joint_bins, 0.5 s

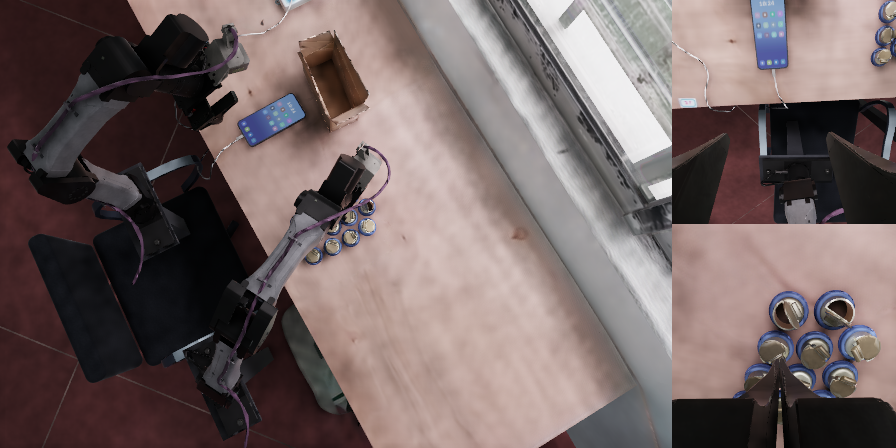R joints 31 125 102 -39 0 6, 433 30 71, 41 24 -88, 42 -91 -5, 0. L joints 10 85 110 -87 4 9, 273 273 316, 48 1 -88, 0 -100 -1, 87. Camera 309 -191 1289, 7 14 -99, 89 -46 0

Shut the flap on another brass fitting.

124 127 107 170 127 114 0 128 128 128 128 128 128 255
